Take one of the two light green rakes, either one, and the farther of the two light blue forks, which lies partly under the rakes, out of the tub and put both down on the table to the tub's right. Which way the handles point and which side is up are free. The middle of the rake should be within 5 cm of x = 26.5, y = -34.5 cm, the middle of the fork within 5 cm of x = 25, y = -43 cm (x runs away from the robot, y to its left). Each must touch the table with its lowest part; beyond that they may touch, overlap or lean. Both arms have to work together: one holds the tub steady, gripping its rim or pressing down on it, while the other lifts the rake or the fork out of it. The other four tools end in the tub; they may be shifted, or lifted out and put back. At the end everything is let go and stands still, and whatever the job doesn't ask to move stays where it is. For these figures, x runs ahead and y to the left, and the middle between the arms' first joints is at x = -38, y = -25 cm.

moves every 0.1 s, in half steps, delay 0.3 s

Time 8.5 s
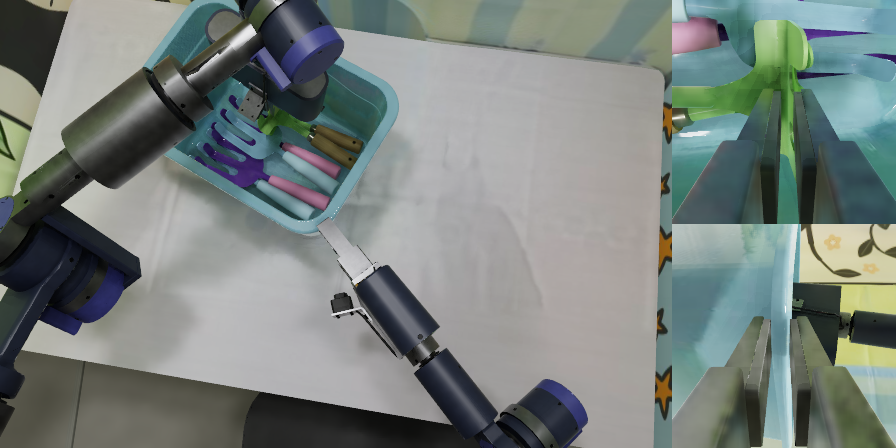C576 R492647283440509580495400507008e592672158 L470676336486599508416484552005e417616273

Re517508519 L500368502496492490495
L504366500493492488495
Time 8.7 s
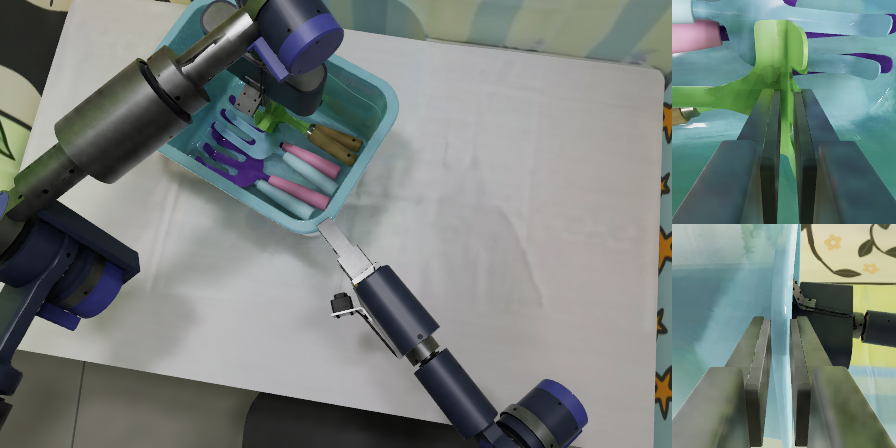C576 R492647283440509580495400507008e592672158 L470669335487599508416485552005e417612275

L516384493493492486495
L525404487493492486495
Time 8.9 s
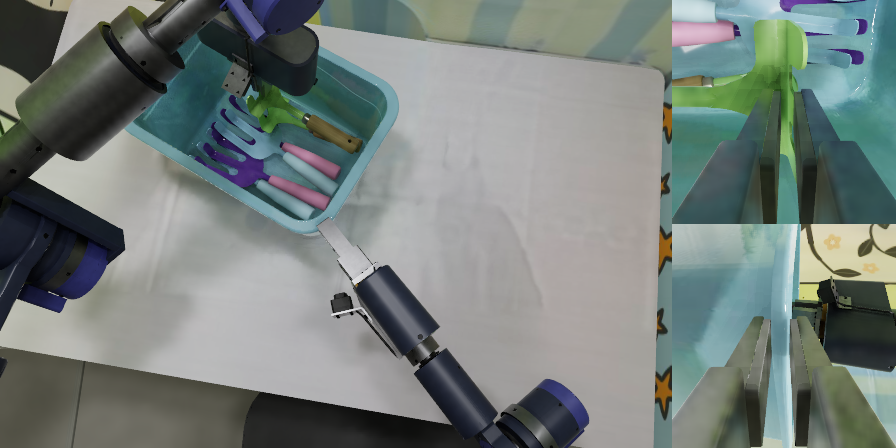C576 R492647283440509580495400507008e593673159 L470656335490599506414489550005e416605277

L516450491496496492495
Re511506513 L504486500
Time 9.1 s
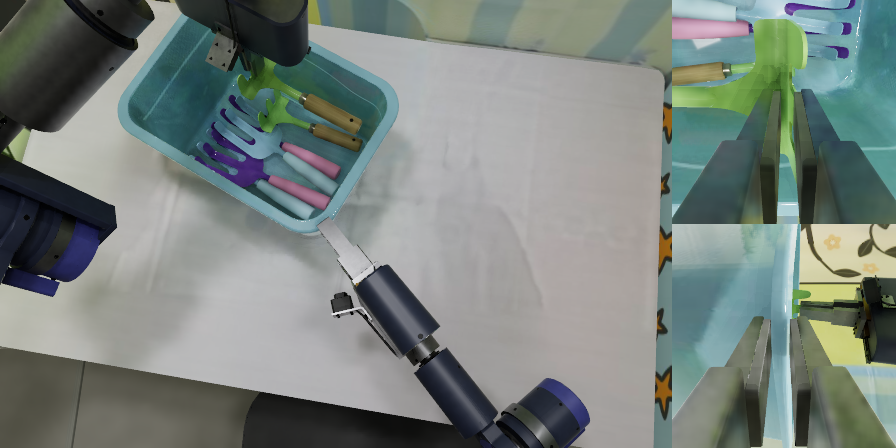C576 R492647283440509580495400507008e594673159 L471642335495600503412494547005e417598279

Re511504513
hold
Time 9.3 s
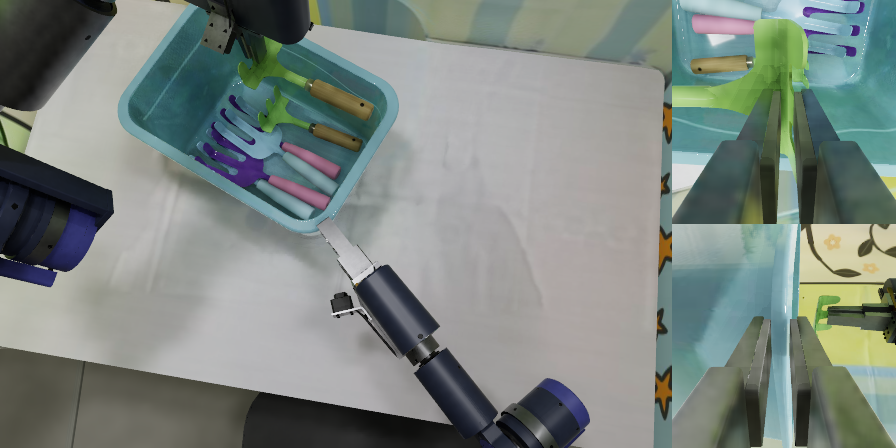C576 R492647283440509580495400507008e594673160 L473634334499600501411499545005e418593280

hold
hold
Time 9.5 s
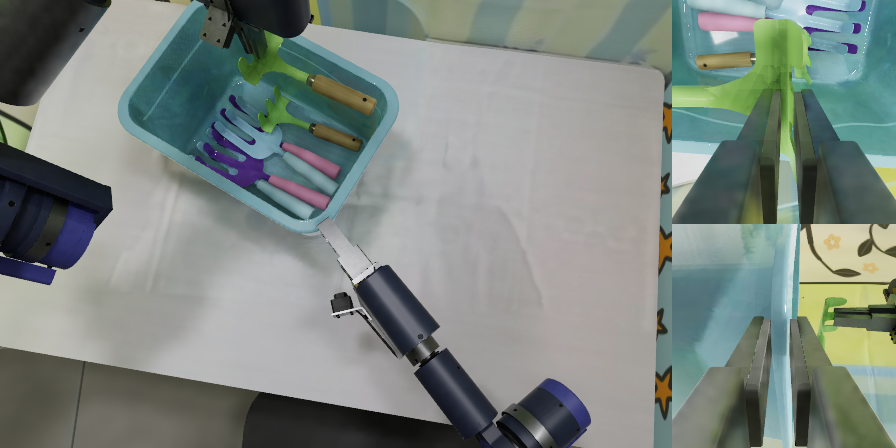C576 R492647283441509580495400507008e595674161 L473633334500600500411500545005e418592280

L518500493500486498495
L535500488500474498495
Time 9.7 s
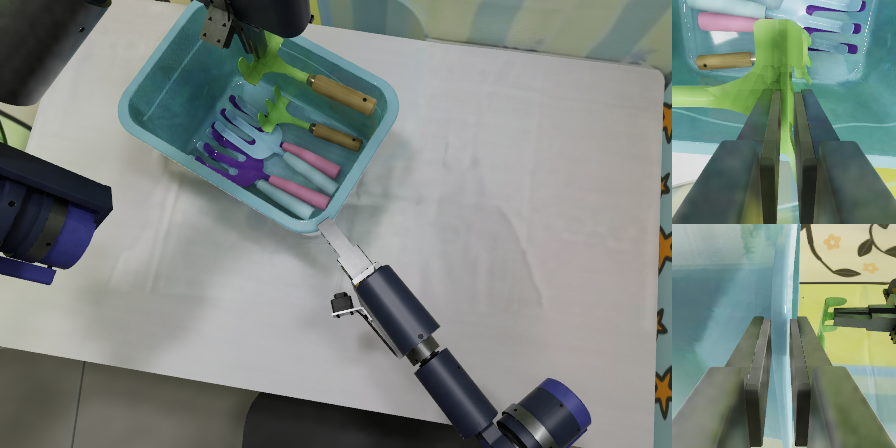C576 R492647283440509580495400507008e595674161 L473633334500600500411500545005e418592280

L553498483500460498495
L567498479500446496495
L573498476500446494495
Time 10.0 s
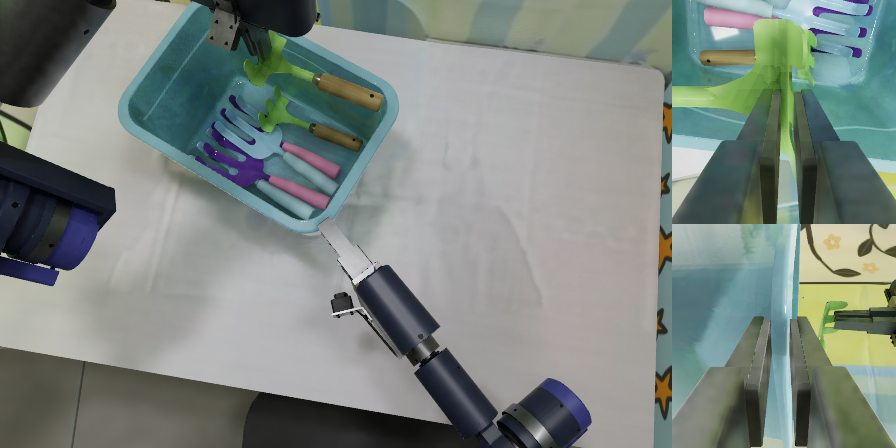C576 R492647283440509580495400507008e595674161 L476633333500600500407500538005e420592279

L571498476500448496495
L571498476500446496495
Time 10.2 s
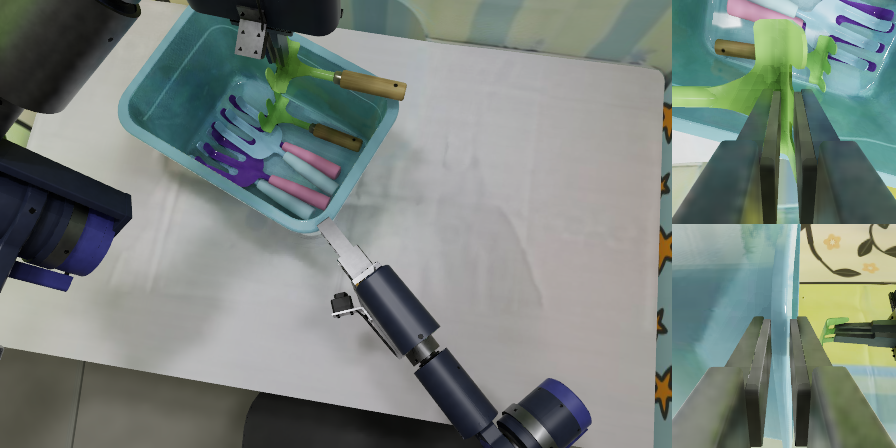C576 R492647283440509580495400507008e595674161 L482633331501600500402501519005e424592279

L573498476500446496495
L573498476500448496495
